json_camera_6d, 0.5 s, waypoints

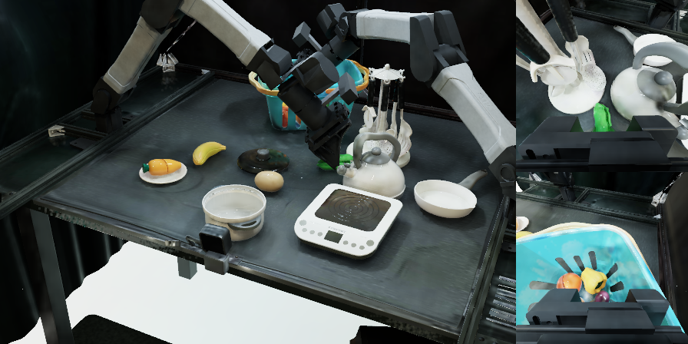R 114 -178 1555, -71 54 45, 16 -49 85, 28. L 160 -23 1330, 69 64 33, -5 50 -86, 25. Camera 656, -1 -87 -49
{"right": {"position": [0.114, -0.178, 1.555], "rotation": [-0.684, -0.679, -0.266, 0.158, -0.495, 0.855], "gripper": 0.028}, "left": {"position": [0.160, -0.023, 1.330], "rotation": [0.722, -0.582, -0.375, -0.046, 0.501, -0.864], "gripper": 0.025}}

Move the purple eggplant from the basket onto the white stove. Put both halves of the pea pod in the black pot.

{"right": {"position": [0.117, -0.157, 1.564], "rotation": [-0.707, -0.669, -0.232, 0.159, -0.469, 0.868], "gripper": 0.030}, "left": {"position": [0.161, -0.023, 1.329], "rotation": [0.723, -0.585, -0.369, -0.045, 0.493, -0.869], "gripper": 0.000}}
